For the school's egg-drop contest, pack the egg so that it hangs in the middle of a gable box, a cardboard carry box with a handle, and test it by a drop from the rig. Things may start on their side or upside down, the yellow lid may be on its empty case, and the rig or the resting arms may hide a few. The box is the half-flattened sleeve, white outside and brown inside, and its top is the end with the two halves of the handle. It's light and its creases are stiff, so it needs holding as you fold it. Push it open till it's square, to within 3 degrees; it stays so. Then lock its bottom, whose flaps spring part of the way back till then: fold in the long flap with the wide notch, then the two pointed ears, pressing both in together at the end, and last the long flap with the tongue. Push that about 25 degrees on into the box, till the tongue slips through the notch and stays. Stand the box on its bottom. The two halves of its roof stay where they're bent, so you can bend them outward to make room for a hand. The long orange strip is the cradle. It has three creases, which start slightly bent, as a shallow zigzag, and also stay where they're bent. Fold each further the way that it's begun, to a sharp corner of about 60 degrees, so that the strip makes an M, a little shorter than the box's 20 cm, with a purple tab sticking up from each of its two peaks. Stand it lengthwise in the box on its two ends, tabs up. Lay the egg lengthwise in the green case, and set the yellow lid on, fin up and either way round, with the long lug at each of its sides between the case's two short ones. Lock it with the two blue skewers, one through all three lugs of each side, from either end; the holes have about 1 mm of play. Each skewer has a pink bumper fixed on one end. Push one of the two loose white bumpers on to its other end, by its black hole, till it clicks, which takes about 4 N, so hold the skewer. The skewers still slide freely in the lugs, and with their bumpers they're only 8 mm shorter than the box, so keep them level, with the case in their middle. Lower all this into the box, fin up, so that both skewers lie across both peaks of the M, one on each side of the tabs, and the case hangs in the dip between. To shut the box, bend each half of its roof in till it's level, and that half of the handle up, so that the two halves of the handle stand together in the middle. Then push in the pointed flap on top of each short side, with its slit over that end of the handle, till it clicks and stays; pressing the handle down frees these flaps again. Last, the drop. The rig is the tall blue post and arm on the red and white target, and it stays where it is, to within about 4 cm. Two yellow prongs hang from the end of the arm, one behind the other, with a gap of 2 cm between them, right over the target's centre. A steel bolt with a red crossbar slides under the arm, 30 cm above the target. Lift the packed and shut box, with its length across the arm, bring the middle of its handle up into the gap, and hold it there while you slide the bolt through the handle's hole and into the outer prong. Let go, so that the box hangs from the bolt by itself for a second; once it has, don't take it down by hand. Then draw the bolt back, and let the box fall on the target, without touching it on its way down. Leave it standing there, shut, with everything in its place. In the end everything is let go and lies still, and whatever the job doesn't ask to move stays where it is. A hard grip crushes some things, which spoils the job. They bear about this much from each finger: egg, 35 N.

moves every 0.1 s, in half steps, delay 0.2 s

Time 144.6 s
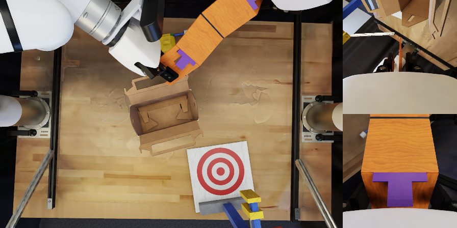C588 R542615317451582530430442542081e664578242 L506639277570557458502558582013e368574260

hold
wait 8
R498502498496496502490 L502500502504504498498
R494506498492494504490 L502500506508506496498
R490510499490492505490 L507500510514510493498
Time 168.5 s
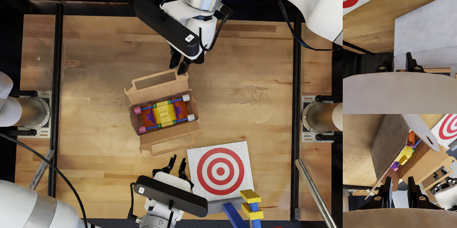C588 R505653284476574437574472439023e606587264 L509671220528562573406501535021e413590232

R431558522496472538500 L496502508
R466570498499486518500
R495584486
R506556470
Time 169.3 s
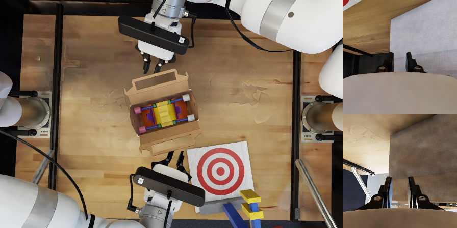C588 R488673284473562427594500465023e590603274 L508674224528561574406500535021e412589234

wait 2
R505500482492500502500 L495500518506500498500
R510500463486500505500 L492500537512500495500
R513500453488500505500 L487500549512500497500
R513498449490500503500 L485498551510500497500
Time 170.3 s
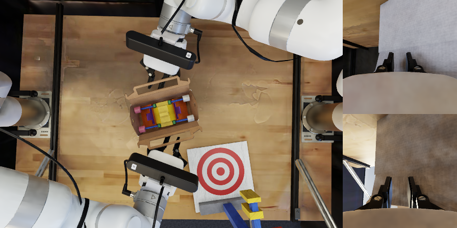C588 R491673272471556423594500465023e594597270 L505672236529556577406500535021e408585238

R496472464 L502476536
R496474470502500500500 L502478530498498500500
R499490486 L501490516
R500496492 L500496506
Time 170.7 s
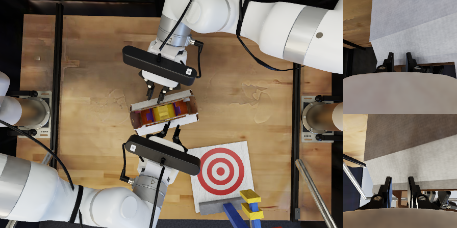C588 R491667263472560425594500465023e598592265 L505667245528560575406500535021e403581243

R500502498
hold
hold
R495490522 L498502500498500500540
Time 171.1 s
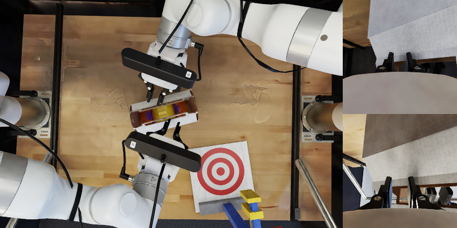C588 R491666262472560425594500465023e599591265 L505666246528560575406500535021e402581244

R489480545502500500500 L500502500500500500540
R497476556508502500500 L500500502500500500540
R513476551512500497500 L500502500500500500538
R554486529517502491500 L505490480498500500526
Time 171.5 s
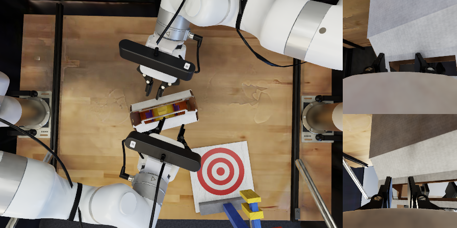C588 R491664268473561426594499465023e598592266 L505666246528560575406500535056e402581244

R589498509523504489500 L511480457498500502514
R620502493527504484500 L515466449494504506500
R636508494531506482500 L513462453489508513500
R642504491531506484500 L503456488479520525500
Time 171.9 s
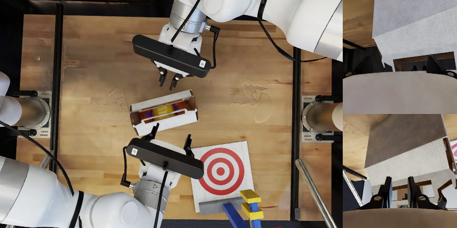C588 R504663274477575438593498463023e609585263 L506664241527562574406498535088e403581243

R644506489531508484500 L493454518472530538500
R643508487531508484500 L485460547466536542500
R645510485531504484500 L481476549459546547500
R641508487531504486500 L477484557457550545500
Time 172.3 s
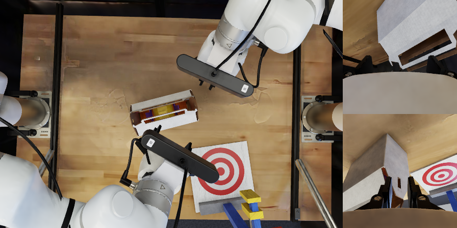C588 R534665275485591462590496456023e637575256 L505656239522580556418483555088e398579247

R640508490531506486500 L479488555456550537500
R579506489518502493500 L488490539473528520500
R562506490514502495500 L494492534479522513500
R586506499521506491500 L487498525467542518500
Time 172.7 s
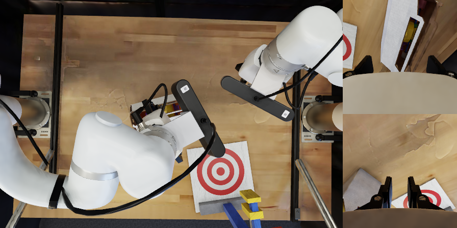C588 R562666274494599484587497451023e665577250 L500653248508597523451484586088e391576254

R578504495520502493500 L492496537475526512500
R558504496514500495500 L496498526484514507500
R530502498506500498500 L498500508492508504500
R506500498 L500500508
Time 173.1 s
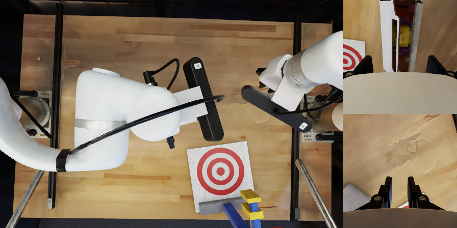C588 R577667273500600498586499449023e677582246 L498653253501600502474498597088e391576256

hold
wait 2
L500522500
L500546500
L494568500
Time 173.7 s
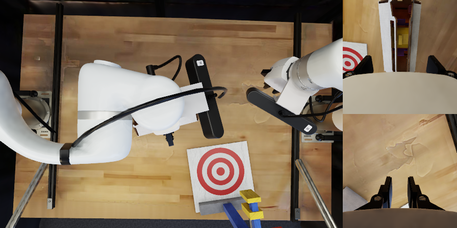C588 R579667273500600500586500449023e680584244 L498653254500600500475500597088e392576256

L494576500
L492562500
L492546500
L498522502
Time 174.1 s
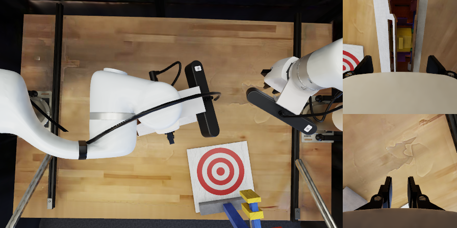C588 R579667273500600500586499449023e680584244 L498666254500600500475500597088e393577256

L498510500
hold
hold
L500506500500500500460
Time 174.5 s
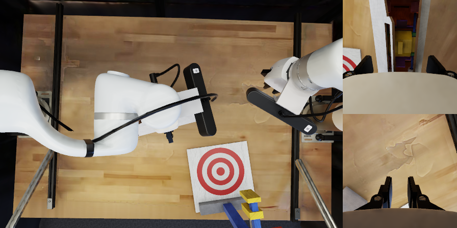C588 R579667273500600500586499449023e680584244 L498670254499600500475499597088e395577256

L500512500500500500460
L498516500500500500462
L498516502500500500481
L498516500500500500492
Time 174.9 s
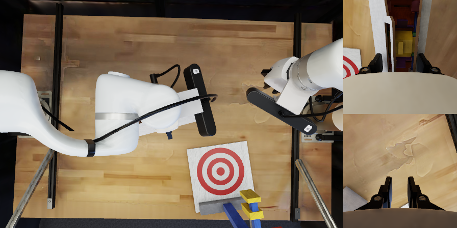C588 R579667273500600500586499449023e680584244 L498671254500600500475500597054e395577256

L498518500
L498512500
L496506500
hold
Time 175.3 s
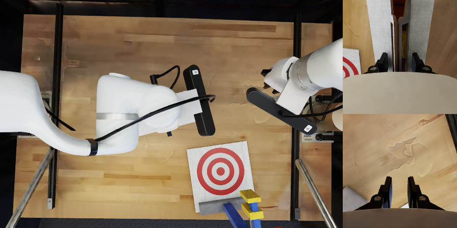C588 R579667273500600500586499449023e680584244 L498674254500600500476500597041e395577256

hold
hold
L500510500500500500489
L500520500500500500489
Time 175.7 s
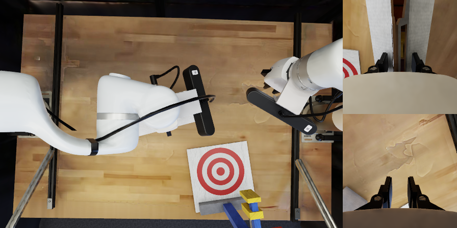C588 R579667273500600500586499449023e680584244 L498674254500600500476500597041e395577256

L498524500500500502493
L498524500
L498516500
L498508500
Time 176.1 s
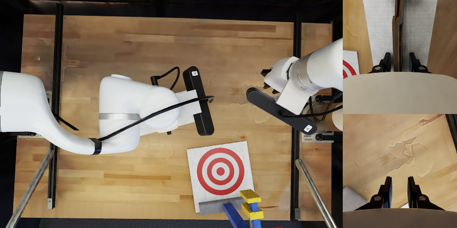C588 R579667273500600500586499449023e680584244 L498678254500600500476500597031e396577256

L498502500
hold
L500502500500500500469
L500500500500500500469
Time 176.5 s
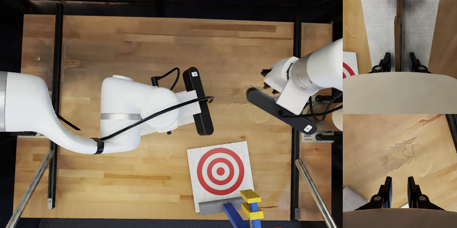C588 R579667273500600500586499449023e680584244 L498679254500600500476500597031e397578256

L500500500500500500481
hold
hold
hold
